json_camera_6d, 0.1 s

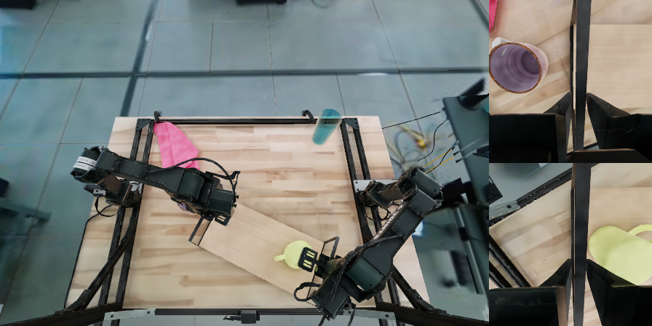R 238 312 703, 1 42 91, -90 -39 18, 15. L -121 154 773, 2 41 91, 90 39 -19, 16. Camera 937, -1 -42 -91
{"right": {"position": [0.238, 0.312, 0.703], "rotation": [-0.430, 0.821, -0.375, -0.903, -0.389, 0.184], "gripper": 0.015}, "left": {"position": [-0.121, 0.154, 0.773], "rotation": [0.429, -0.828, 0.360, 0.903, 0.386, -0.189], "gripper": 0.016}}

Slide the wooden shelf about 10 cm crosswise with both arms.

{"right": {"position": [0.239, 0.310, 0.697], "rotation": [-0.429, 0.822, -0.375, -0.903, -0.398, 0.162], "gripper": 0.044}, "left": {"position": [-0.122, 0.152, 0.769], "rotation": [0.429, -0.828, 0.361, 0.902, 0.376, -0.212], "gripper": 0.045}}
